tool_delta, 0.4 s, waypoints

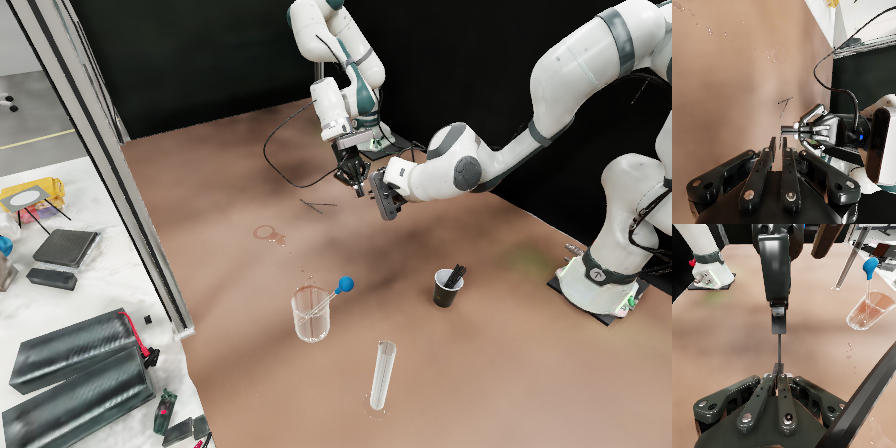R 74 622 877, 34 79 -52, -84 0 -55, 3. L 110 587 821, -44 61 66, -34 -79 51, 14. Camera 789, 0 65 76, 100 0 0

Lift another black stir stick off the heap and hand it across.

R500500500500500500514 L500500501500500500486
